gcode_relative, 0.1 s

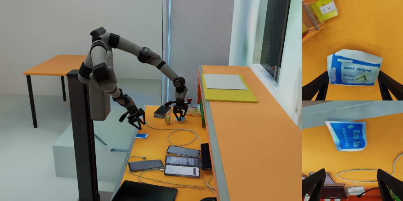R 263 -126 70, 50 -10 -86, 20 98 0, 73. L 495 113 29, 8 -5 -100, 37 93 -2, 68. Camera 482 -1755 828, -9 93 -34, 100 10 0

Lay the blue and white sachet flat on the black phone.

T1 G91 G1 X0.0 Y0.0 Z0.0 A0.0 B0.0 C0.0 S74.0
T2 G91 G1 X2.1 Y2.2 Z5.8 A0.2 B-0.4 C0.1 S64.4
